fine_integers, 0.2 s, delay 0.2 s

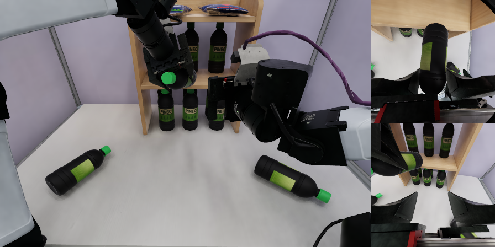R 303 -100 252, 98 18 -1, 18 -98 5, 87. L 361 28 281, 62 -31 -72, -2 -93 38, 66. Camera -137 7 459, 84 0 -54, 0 -100 1
30288,-9976,25205,-21571,-2503,-21383,8684,36097,2789,28077,26083,1491,9191,6616

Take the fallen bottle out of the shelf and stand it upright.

27576,-5941,21829,-20860,-3133,-20309,8714,34340,3477,29772,25317,3318,7549,2553
